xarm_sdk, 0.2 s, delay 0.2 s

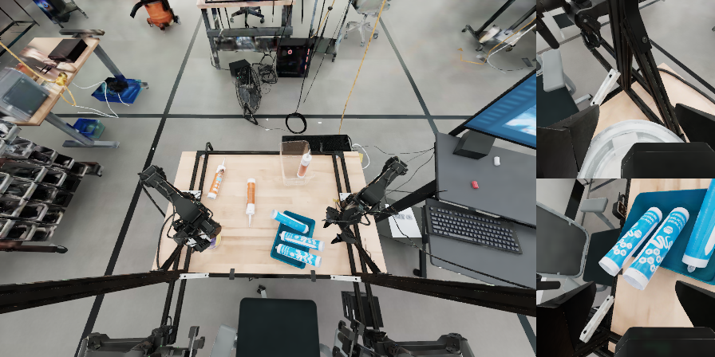R -185 -267 205, -49 48 -73, 86 13 -50, 79. L -240 360 209, -58 43 -69, 61 80 -1, 78. Camera -296 -1 1031, 42 1 -91, 1 -100 -1
right.set_servo_cartesian([-185.1, -266.6, 205.2, -145.6, -28.3, 80.5])
right.set_gripper_position(844)
left.set_servo_cartesian([-239.9, 359.7, 209.5, -179.3, -46.4, 142.2])
left.set_gripper_position(828)

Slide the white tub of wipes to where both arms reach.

right.set_servo_cartesian([-185.0, -266.3, 204.9, -145.6, -28.3, 80.4])
right.set_gripper_position(850)
left.set_servo_cartesian([-234.5, 333.6, 204.7, -179.6, -46.3, 145.1])
left.set_gripper_position(820)
